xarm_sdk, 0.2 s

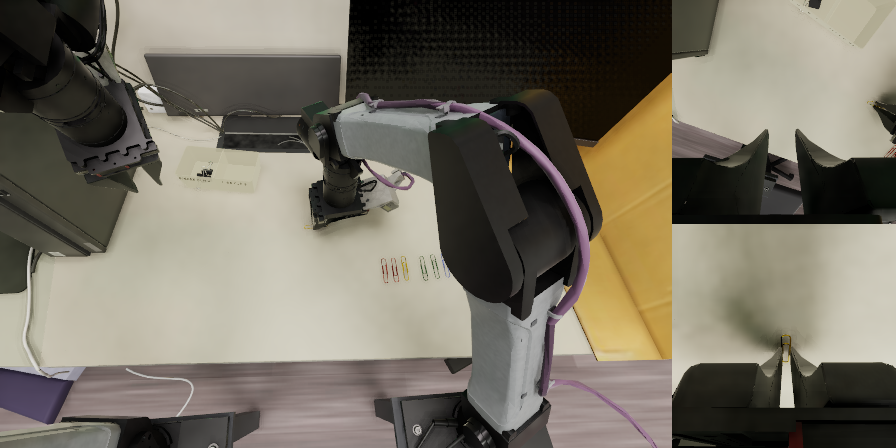R 354 -19 13, -1 0 -100, -99 -13 1, 8. L 321 215 213, 36 15 -92, 38 -93 -1, 27. Camera 57 -5 544, 48 -8 -87, -7 -100 5
right.set_servo_cartesian([353.9, -18.6, 12.7, 179.6, 0.0, -82.6])
right.set_gripper_position(80)
left.set_servo_cartesian([320.9, 215.0, 213.1, -179.5, -23.1, 22.0])
left.set_gripper_position(267)

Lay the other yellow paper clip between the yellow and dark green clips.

right.set_servo_cartesian([357.4, -16.1, 40.1, 180.0, -2.2, -80.3])
right.set_gripper_position(31)
left.set_servo_cartesian([321.0, 215.0, 213.1, -179.5, -23.2, 22.0])
left.set_gripper_position(258)
